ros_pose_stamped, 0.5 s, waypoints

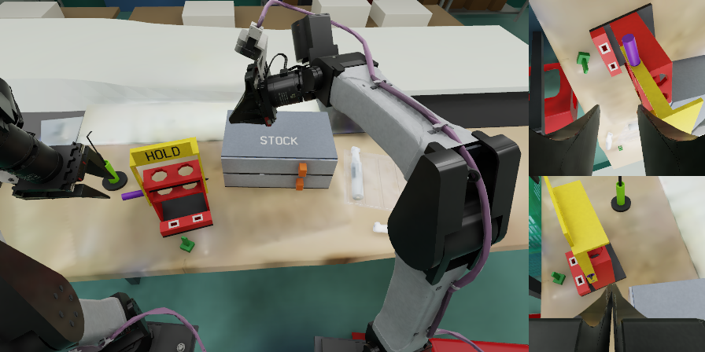R 370 79 275, 1 95 -31, 100 -3 -5, 0. L 216 304 219, 30 -5 -95, 95 9 29, 36. Camera -69 -6 628, 64 3 -77, 7 -100 2
right_pose: {position: {x: 0.3705, y: 0.0793, z: 0.2746}, orientation: {x: -0.591, y: -0.554, z: -0.405, w: 0.424}}
right_gripper: {position: 0.0000}
left_pose: {position: {x: 0.2158, y: 0.3041, z: 0.2189}, orientation: {x: 0.668, y: 0.728, z: 0.083, w: 0.129}}
left_gripper: {position: 0.0360}

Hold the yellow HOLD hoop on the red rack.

right_pose: {position: {x: 0.3420, y: 0.1232, z: 0.2695}, orientation: {x: -0.504, y: -0.598, z: -0.396, w: 0.482}}
left_pose: {position: {x: 0.2358, y: 0.3118, z: 0.1857}, orientation: {x: 0.577, y: 0.802, z: 0.055, w: 0.142}}
left_gripper: {position: 0.0362}
